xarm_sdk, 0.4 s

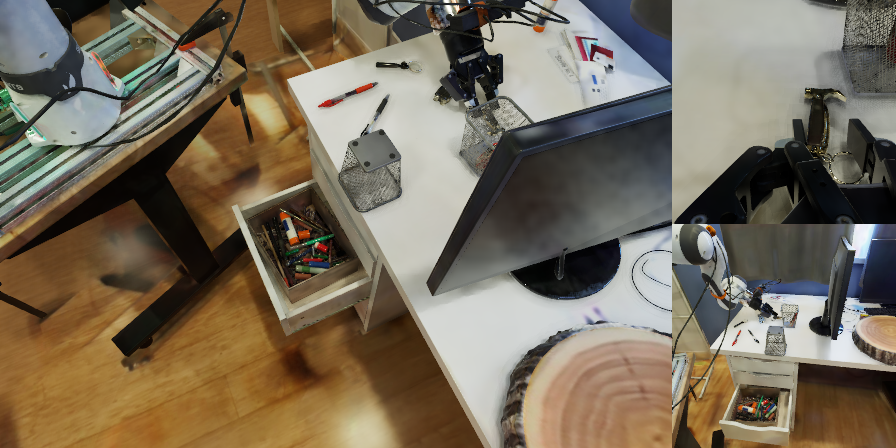R 506 562 22, 78 -29 -55, -35 -94 1, 37. Camera 680 -92 681, -30 35 -89, 75 67 1
arm.set_servo_cartesian([505.9, 561.7, 21.8, 178.9, -56.5, -19.3])
arm.set_gripper_position(360)

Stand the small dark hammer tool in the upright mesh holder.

arm.set_servo_cartesian([508.7, 563.7, 18.8, 180.1, -56.1, -19.8])
arm.set_gripper_position(353)
